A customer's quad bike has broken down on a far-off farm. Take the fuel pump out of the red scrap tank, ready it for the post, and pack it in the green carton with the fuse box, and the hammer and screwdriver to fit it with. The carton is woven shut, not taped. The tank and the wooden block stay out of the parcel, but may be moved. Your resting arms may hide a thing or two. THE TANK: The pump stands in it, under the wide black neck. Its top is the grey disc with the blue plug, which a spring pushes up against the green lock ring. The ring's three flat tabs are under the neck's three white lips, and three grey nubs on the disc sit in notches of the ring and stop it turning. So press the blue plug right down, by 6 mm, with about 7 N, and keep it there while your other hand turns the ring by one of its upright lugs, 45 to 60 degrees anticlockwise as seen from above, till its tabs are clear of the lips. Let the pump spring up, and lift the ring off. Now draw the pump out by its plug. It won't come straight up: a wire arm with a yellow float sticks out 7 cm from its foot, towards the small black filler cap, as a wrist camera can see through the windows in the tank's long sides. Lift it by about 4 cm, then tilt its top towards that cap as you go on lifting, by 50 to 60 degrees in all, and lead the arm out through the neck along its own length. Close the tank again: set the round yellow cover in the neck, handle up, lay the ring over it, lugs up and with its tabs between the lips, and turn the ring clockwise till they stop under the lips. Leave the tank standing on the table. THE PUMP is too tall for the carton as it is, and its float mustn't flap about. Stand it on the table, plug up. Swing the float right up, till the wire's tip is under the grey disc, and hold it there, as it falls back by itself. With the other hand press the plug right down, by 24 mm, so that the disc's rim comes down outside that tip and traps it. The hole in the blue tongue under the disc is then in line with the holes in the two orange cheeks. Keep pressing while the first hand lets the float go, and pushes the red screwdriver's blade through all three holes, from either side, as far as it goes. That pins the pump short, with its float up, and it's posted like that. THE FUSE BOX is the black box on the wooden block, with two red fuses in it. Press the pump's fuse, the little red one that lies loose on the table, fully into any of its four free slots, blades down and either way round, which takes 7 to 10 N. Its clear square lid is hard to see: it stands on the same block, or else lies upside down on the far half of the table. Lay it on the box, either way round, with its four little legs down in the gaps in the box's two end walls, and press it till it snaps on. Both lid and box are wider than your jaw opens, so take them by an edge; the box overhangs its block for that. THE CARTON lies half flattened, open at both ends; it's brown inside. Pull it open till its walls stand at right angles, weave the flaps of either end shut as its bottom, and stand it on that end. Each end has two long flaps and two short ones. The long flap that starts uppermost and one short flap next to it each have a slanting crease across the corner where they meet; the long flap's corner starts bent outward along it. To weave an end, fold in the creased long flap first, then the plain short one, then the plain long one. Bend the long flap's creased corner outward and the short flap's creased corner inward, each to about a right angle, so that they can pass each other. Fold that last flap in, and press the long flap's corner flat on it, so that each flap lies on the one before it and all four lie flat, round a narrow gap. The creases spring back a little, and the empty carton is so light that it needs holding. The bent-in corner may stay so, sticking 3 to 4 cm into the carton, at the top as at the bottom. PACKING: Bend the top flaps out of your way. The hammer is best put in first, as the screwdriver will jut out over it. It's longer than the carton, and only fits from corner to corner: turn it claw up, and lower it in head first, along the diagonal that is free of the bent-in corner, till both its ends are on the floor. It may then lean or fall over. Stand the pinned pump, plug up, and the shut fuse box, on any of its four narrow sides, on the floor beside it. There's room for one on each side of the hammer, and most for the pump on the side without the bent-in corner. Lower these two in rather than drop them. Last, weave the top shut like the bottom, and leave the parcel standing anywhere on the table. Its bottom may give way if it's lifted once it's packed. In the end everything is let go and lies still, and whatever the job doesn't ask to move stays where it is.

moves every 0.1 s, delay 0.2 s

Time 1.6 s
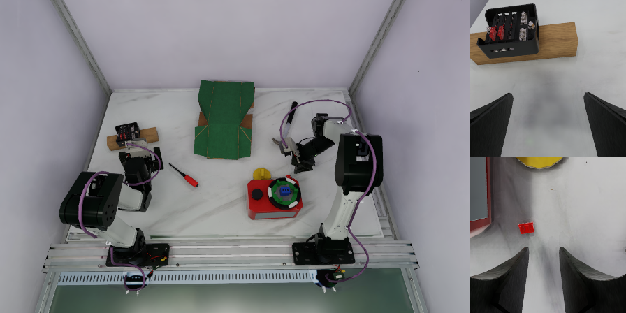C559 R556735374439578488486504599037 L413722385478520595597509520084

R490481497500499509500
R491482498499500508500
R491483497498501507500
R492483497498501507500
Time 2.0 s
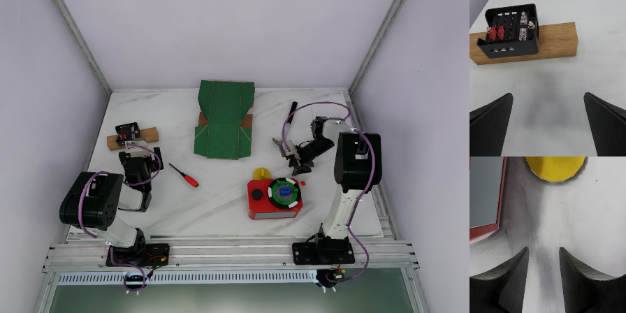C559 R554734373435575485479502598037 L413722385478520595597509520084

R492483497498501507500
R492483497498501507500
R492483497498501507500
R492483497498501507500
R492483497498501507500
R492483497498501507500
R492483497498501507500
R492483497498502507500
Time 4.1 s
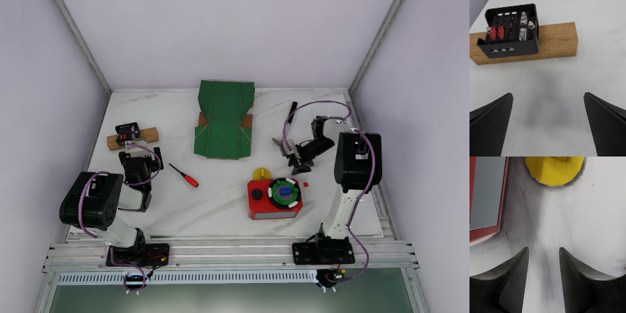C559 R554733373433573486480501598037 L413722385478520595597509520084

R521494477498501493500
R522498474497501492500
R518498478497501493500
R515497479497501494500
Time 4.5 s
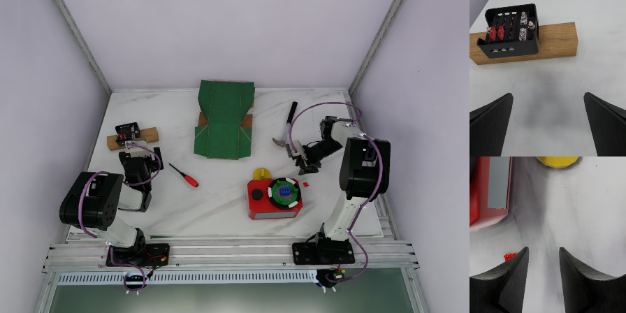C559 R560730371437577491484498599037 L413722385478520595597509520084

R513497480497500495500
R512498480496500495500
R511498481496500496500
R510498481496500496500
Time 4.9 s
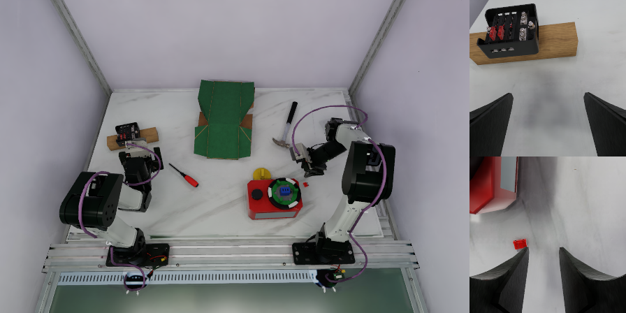C559 R565730368441580493485498599037 L413722385478520595597509520084

R509498480496501496500
R509498479496501496500
R507498481496500497500
R504498484496500498500
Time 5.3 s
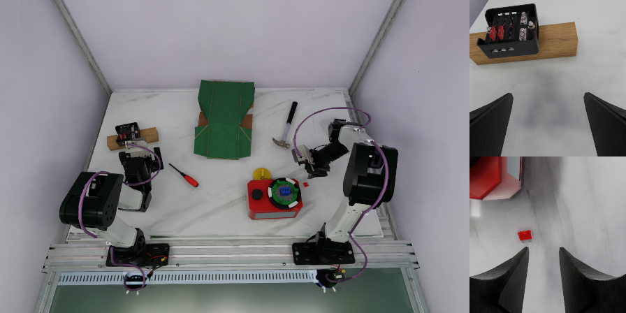C559 R568730367444583494486498599037 L413722385478520595597509520084

R502499486495500499500
R500499486495500500500
R500499486495500500500
R500499486495500500500
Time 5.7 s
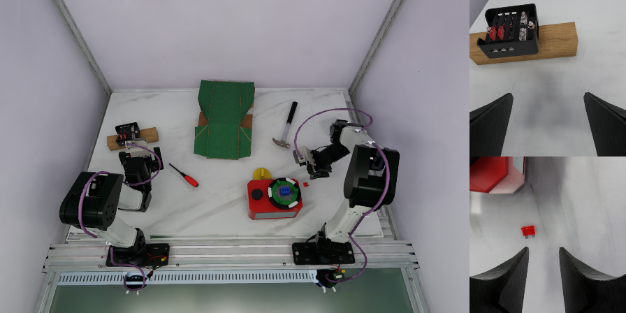C559 R569729366446584495486498599037 L413722385478520595597509520084

R500498486495500500500
R500498486495500500500
R500499486495500500500
R500499486495500500500
R500499486495500500500
R500498486495500500500
R500499486495500500500
R500499487496500500500
R500499488497500500500
R500499489497500500500
R500498490497500500500
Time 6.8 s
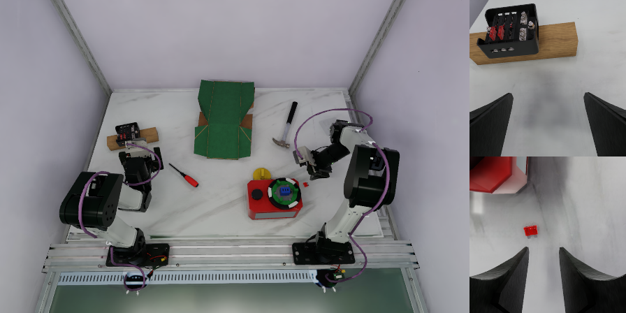C559 R569729365446584494486499599037 L413722385478520595597509520084

R500498491
R500498491
R500498491
R500498491
R500498491
R500498491
R500498493
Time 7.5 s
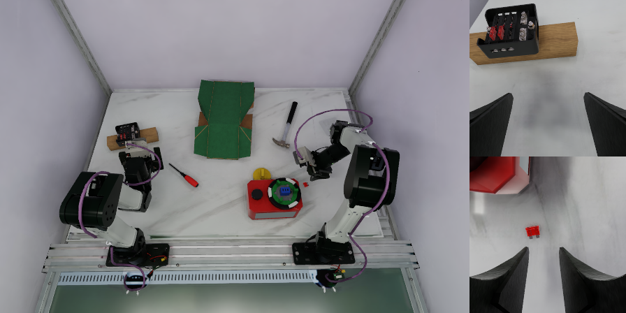C559 R569729365446584493487500599037 L413722385478520595597509520084

R499499495
R500500498
hold
hold
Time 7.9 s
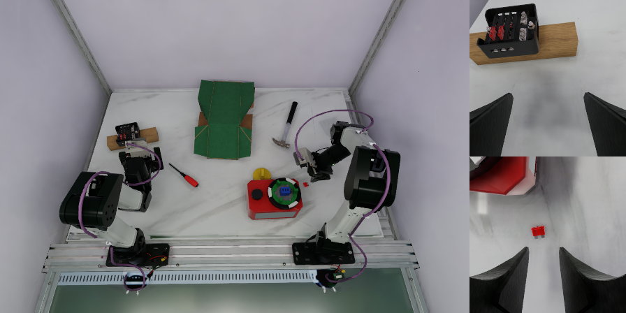C559 R569729363446584492486501599037 L413722385478520595597509520084

R497511497499499501500
R495519495499499502500
R495522495
R495523500501499503500
R495521505502499503500
R495521505501500503500
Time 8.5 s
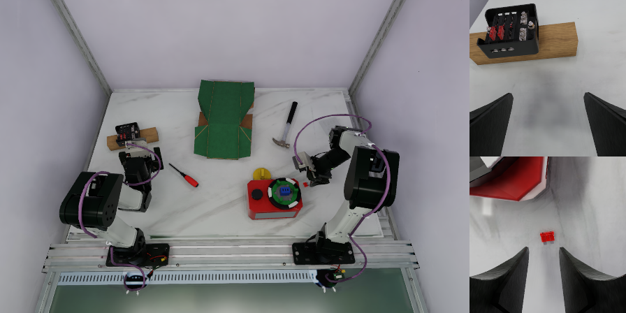C559 R569732360445583489486503599037 L413722385478520595597509520084

R495519504501500503500
R495517505501500503500
R495516505501500503500
R495516505500500503500
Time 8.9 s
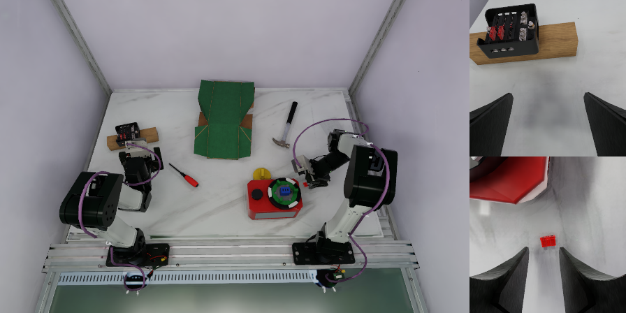C559 R569736360445583490485502599037 L413722385478520595597509520084

R495517504500500504500
R495515504500500504500
R495512503500500503500
R495510503500501503500
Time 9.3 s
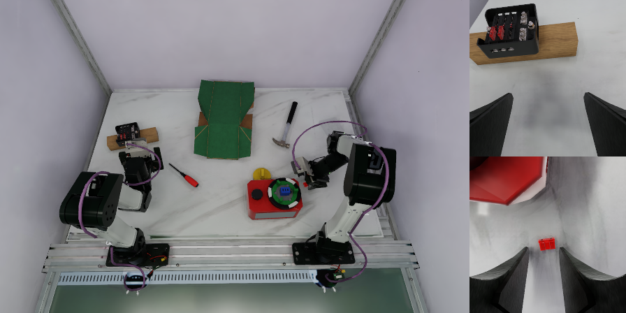C559 R569739360445583490485502599037 L413722385478520595597509520084

R495509503500501503500
R495509503500501503500
R495510503500501503500
R495509503500501503500
R495509503500501503500
R495510503500501503500
R495510503500501503494
R495510503500501503494
R495509503499501503488
R495509501498501503488
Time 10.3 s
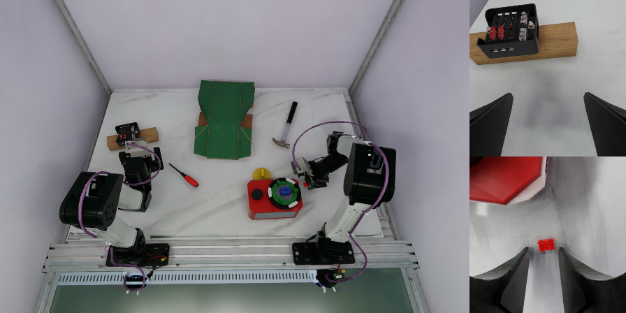C559 R569739360445583491485501599034 L413722385478520595597509520084

R495509500498501503488
R496509498497500502488
R496509498497500502489
R497509498497500502491
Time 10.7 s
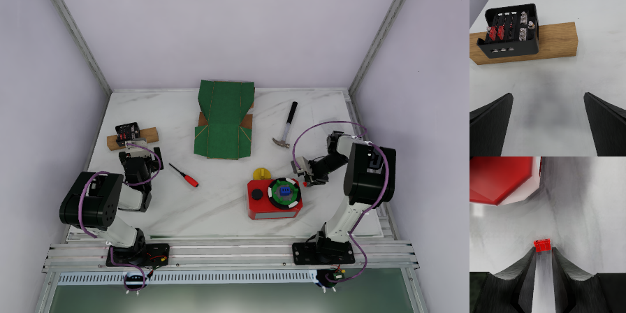C559 R568739361444583492485499599019 L413722385478520595597509520084

R497509498497500502494
R497509498497500502494
R497509497497500502504
R497509498497500501500
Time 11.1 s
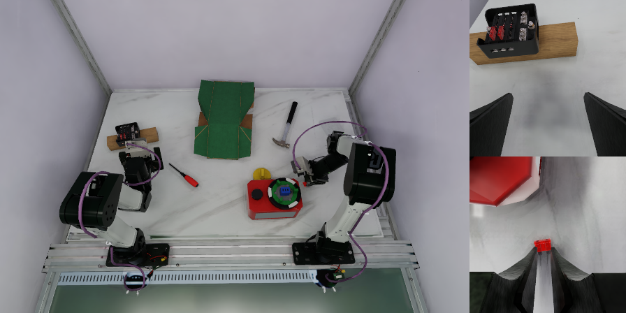C559 R568739361444582492485499599017 L413722385478520595597509520084

R497509498497500501500
R497509497497500502500
R497509497497500502500
R497509497497500501500
R497509498497500501500
R497509498497500501500
R497498498497500502500
R497487497497500501500
R497475498497500501500
R497464500
R499454508
R499449511
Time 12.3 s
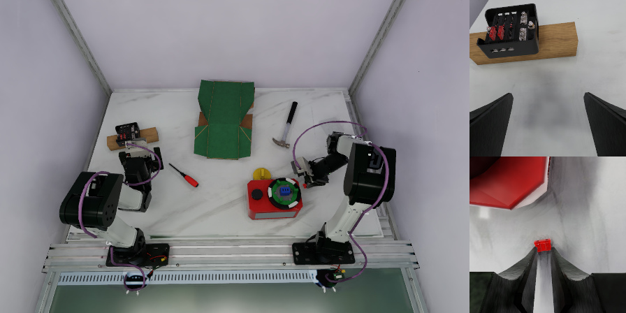C559 R568738359443582489485503599017 L413722385478520595597509520084

R498447511
R498447510
R493445510499502501500
R488443510499503502500
